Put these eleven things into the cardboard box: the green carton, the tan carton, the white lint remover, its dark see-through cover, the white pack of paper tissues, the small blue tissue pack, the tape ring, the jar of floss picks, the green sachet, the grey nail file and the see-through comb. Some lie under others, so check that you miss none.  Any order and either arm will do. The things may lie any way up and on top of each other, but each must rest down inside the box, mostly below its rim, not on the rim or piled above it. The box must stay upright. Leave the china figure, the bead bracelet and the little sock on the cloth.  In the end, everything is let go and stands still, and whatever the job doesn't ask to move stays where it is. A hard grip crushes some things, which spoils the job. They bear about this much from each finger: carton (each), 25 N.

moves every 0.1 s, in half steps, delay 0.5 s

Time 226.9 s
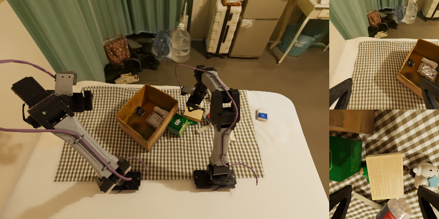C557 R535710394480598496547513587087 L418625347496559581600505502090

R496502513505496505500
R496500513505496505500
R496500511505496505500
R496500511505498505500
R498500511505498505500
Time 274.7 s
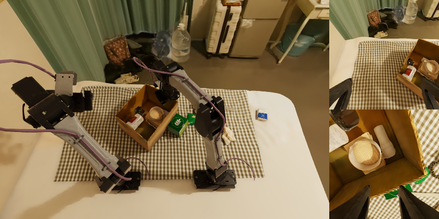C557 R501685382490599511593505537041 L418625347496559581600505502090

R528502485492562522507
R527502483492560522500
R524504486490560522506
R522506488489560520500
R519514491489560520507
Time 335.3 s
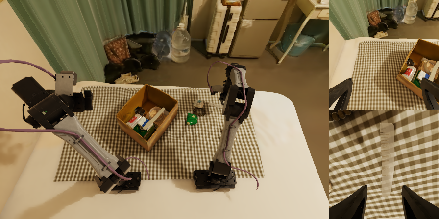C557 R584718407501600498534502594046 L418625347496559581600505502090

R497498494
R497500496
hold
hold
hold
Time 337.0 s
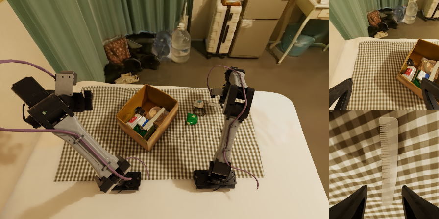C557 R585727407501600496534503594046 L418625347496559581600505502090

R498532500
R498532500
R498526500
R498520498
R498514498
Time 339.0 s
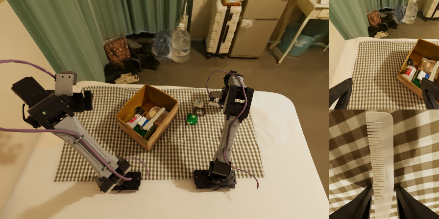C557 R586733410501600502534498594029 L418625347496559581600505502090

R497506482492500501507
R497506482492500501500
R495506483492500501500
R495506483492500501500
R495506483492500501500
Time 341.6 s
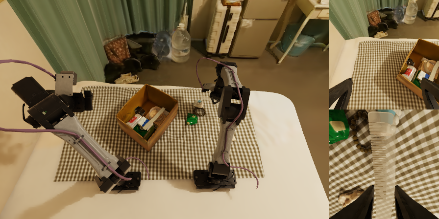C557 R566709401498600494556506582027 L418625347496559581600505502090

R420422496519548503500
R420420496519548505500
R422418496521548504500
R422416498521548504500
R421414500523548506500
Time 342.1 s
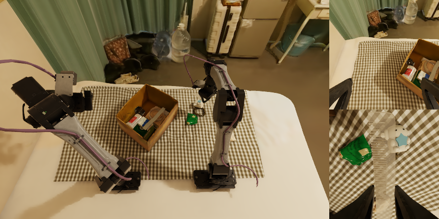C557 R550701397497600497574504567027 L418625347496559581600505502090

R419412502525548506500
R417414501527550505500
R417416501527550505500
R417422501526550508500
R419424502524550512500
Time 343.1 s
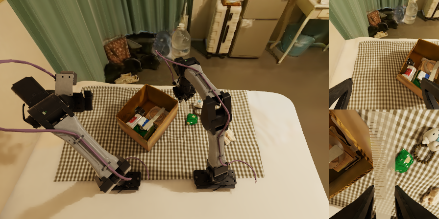C557 R518690388496600500596503526026 L418625347496559581600505502090

R405470503513548518500
R403472505513548518500
R400470508516548520500
R400470508516552521500
R399472506516554523500
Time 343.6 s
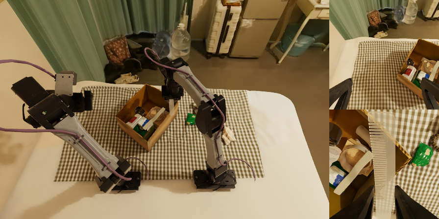C557 R503685383493600505600507502026 L418625347496559581600505502090

R402482509514554522500
R403490513511552518500
R427514521506550509500
R451534523500548500500
R478544522497540494500
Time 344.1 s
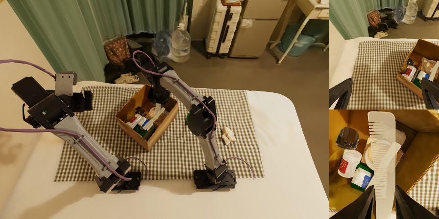C557 R487687377490599506597511477026 L418625347496559581600505502090

R487540521499530492500
R489526520503522495500
R488500523508516501500
R486494523511512502500
R486494523513508502500
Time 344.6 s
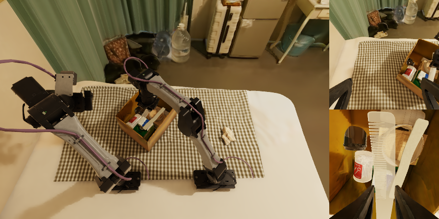C557 R476698375495600500587505451026 L418625347496559581600505502090

R486498523511506502500
R488500523511506502500
R486500523511506502500
R486500523511506502500
R486500523511506502500
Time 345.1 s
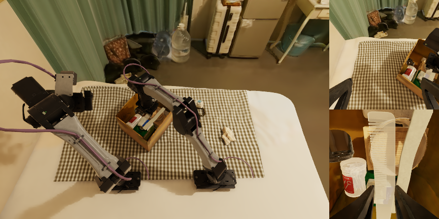C557 R476704374499600496584499445026 L418625347496559581600505502090

R486500523511504502500
R486496523513504504514
R486494523513504504509
R486490523513504504500
R484488523513504506500
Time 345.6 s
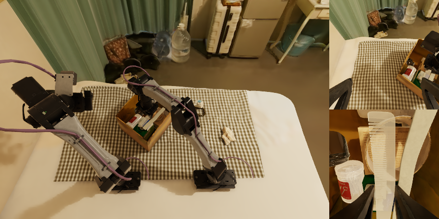C557 R476707374501600494583495444026 L418625347496559581600505502090

R484488523513504506500
R484488523513502506500
R486486523513502504500
R487486519511502504500
R492490514509500503500
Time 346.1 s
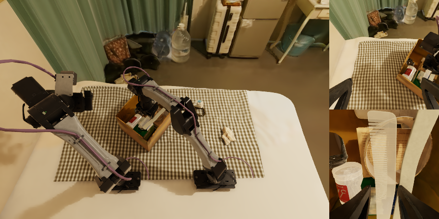C557 R477708374502600493582494443036 L418625347496559581600505502090

R497496505
hold
hold
hold
R502468498505500505500
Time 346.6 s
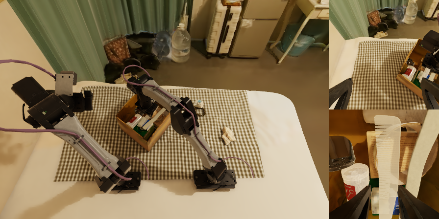C557 R475707377500600498581499442036 L418625347496559581600505502090

R502438500510498510500
R506396501518496521500
R511356502528494530500
R535356504527492528500
R554380507522490522500
R577432511510488508506
R588470515502486500506
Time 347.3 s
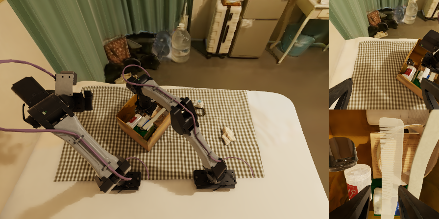C557 R474705377499600501582502442036 L418625347496559581600505502090

R590488512497484496507
R590488502497482496500
R589478498498480498505
R587472499500480500500
R587474499500480500506
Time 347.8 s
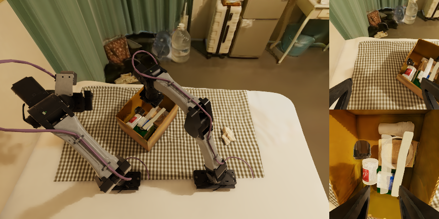C557 R484685379488598513582517446041 L418625347496559581600505502090

R590480494496480499500
R590484492496480499506
R590484492496480499500
R590484490496480499505
R588482490496480499500
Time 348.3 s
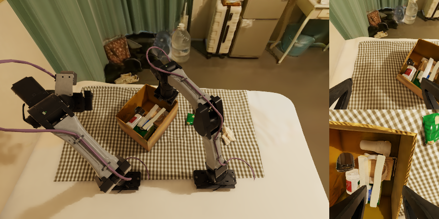C557 R503685382493599510586511450049 L418625347496559581600505502090

R588488490495480497506
R590492490495478497500
R579514488495480497507
R571530487495482497505
R545550490498484498508
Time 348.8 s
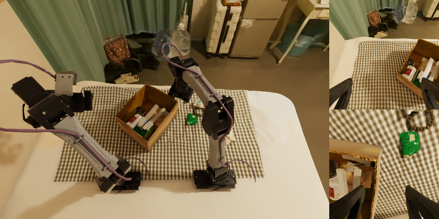C557 R521685384497600507589506456057 L418625347496559581600505502090

R526562499502486502505
R511568506505488503507
R506568511507492505505
R503540516511494504500
R502540514509496504505
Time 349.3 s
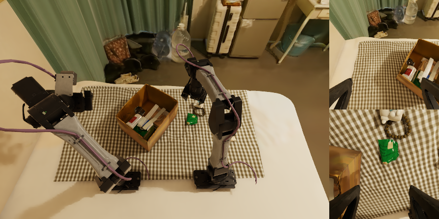C557 R537692383500600499592499461067 L418625347496559581600505502090

R504542511507496503505
R505548507
R505536505
R505532507
R505532505
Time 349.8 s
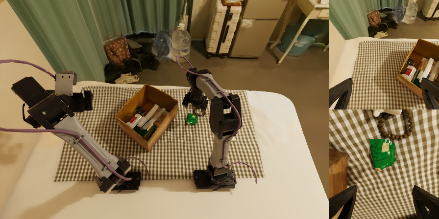C557 R538705383501600498594499465076 L418625347496559581600505502090

R506536501
R506536499
R506532499
R506528499496498503500
R506526499
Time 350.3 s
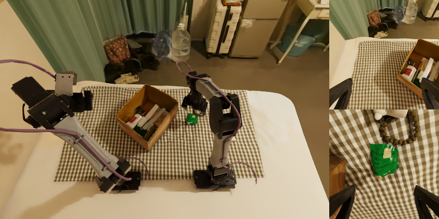C557 R538712384500600500594500466078 L418625347496559581600505502090

R506528497
R505522495
R505516495
R505512495
R505510495
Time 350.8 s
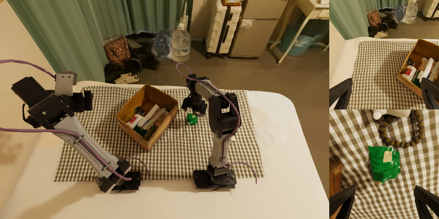C557 R539716384500600500594500466078 L418625347496559581600505502090

R503510493
R503510493
R503510493
R501508494
R497504496
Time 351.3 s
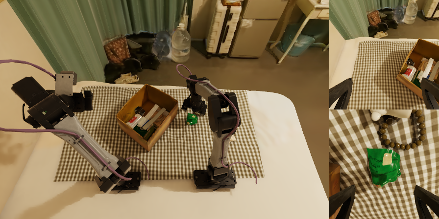C557 R539717384500600500594500466078 L418625347496559581600505502090

R496500499
R496498501
hold
hold
hold
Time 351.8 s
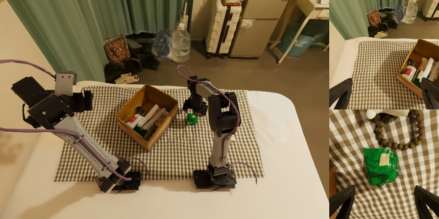C557 R540719383501600499594499467078 L418625347496559581600505502090

hold
R495516497502496500500
R491534494502490500500
R491548494500492500500
R492548499502492500500
R491544506
R493528505
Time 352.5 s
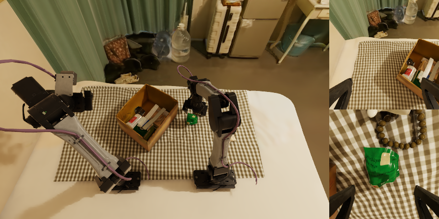C557 R540720383500600499594500467078 L418625347496559581600505502090

R493522507
R493520507
R494522503
R494524499
R494522499
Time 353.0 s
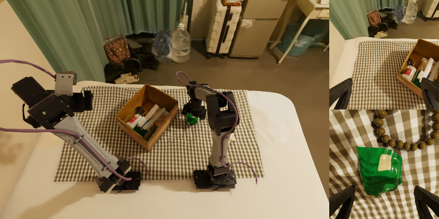C557 R539728382500600498595499470078 L418625347496559581600505502090

R494522499
R494520499
R496514499
R496508499
R496504499
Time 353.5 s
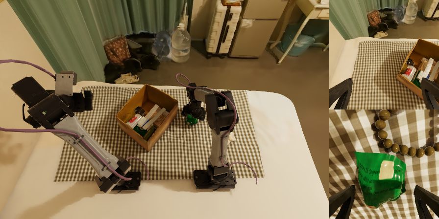C557 R539731383500600499595500470078 L418625347496559581600505502090

R495504497
R495504497498498500495
R495502497498498500495
R498502498498500500494
R500500498500500500494
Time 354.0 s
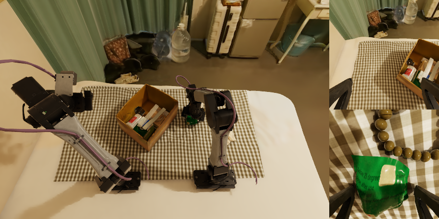C557 R539733383500600500595500470079 L418625347496559581600505502090

R500498500500500500494
R500498500500500500494
R500498500500500500494
R500498500500500500494
R500498500500500500494
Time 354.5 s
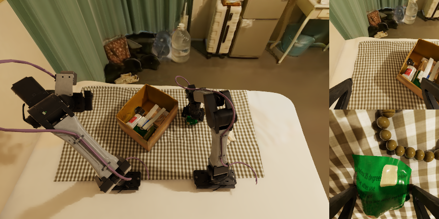C557 R539734383500600499596500471070 L418625347496559581600505502090

R500498500500500500495
R500498500500500500495
R500498500500500500507
hold
hold
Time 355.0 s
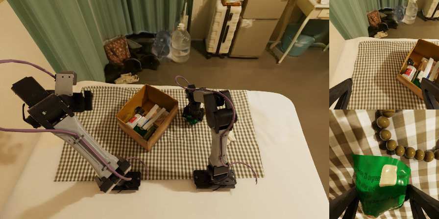C557 R539734383500600499596500471065 L418625347496559581600505502090

hold
R500484500
R500472500
R500442500
R499412506
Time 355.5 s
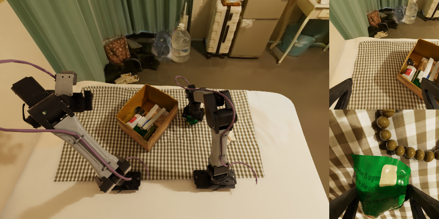C557 R539734382500600499596500471065 L418625347496559581600505502090

R492372510506500501500
R487344508508502501500
R475334498508504501500
R469336487504508501500
R461352476502512502500
R456366471500514502500
R452392468500516502500
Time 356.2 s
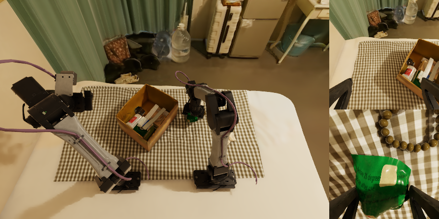C557 R537717384500600500596500472065 L418625347496559581600505502090

R448410471500516502500
R442432472501520504500
R437446477501522506500
R430466482501524508500
R425480487499524508500
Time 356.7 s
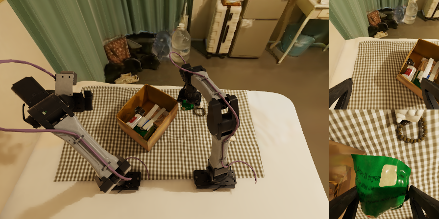C557 R527694384498600504596503471065 L418625347496559581600505502090

R421494492499526508500
R420498494501526508500
R418498496503524508500
R416494499506524509500
R415494503506524509500
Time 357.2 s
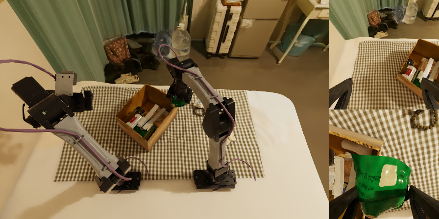C557 R513683380494600506593508465065 L418625347496559581600505502090

R415496503506524511500
R415502503506526511500
R417508503506528511500
R428526507501524504500
R439542511495522497500
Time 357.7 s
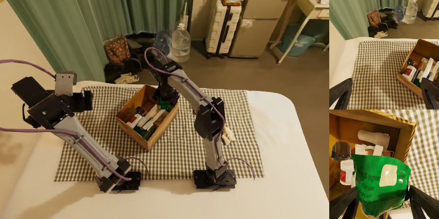C557 R494684376491599508589512457065 L418625347496559581600505502090

R466558514492518489500
R492562510489516486500
R507554505489514486500
R509530506496510491500
R509524506499508492500
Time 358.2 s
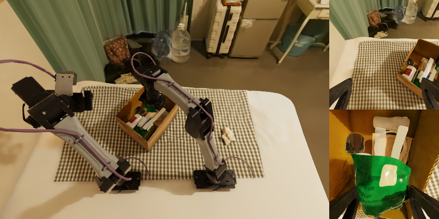C557 R479687374489599508585514449065 L418625347496559581600505502090

R509524506499508494500
R509530506499506492500
R507532507499506492500
R506532509499506494500
R506532509501506494500
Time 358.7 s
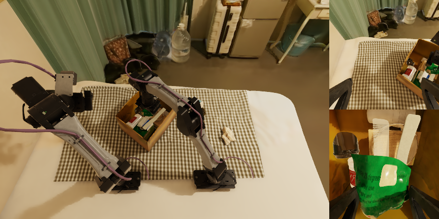C557 R478697374495600501583504445065 L418625347496559581600505502090

R506532509501506494500
R504530511501506496500
R502524512501506496514
R504520511501506496508
R504516511504506497500
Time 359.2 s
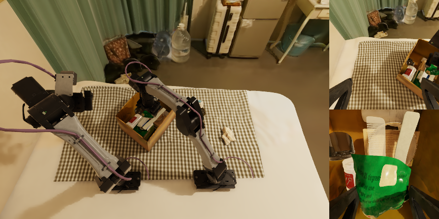C557 R478701373498600498583501444065 L418625347496559581600505502090

R504512511504506497500
R504510511504506497500
R504506511504506497500
R504506511
R504506509
